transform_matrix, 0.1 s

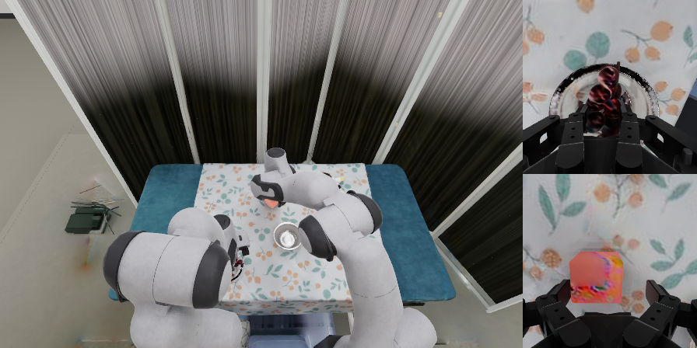R 612 56 52, -2 -1 -100, -67 -74 2, 85. L 288 219 57, -4 -2 -100, -94 -35 4, 29. Camera -102 68 1150, 62 4 -78, 7 -100 1
right matrix: 0.744 -0.667 -0.020 0.612 -0.668 -0.745 -0.006 0.056 -0.011 0.018 -1.000 0.052; gripper: 0.085
left matrix: 0.352 -0.935 -0.036 0.288 -0.936 -0.352 -0.015 0.219 0.002 0.039 -0.999 0.057; gripper: 0.029

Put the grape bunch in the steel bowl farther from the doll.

right matrix: 0.762 -0.648 -0.005 0.624 -0.648 -0.761 0.029 0.062 -0.022 -0.019 -1.000 0.039; gripper: 0.045
left matrix: 0.349 -0.936 -0.047 0.293 -0.937 -0.348 -0.018 0.221 0.001 0.051 -0.999 0.050; gripper: 0.023
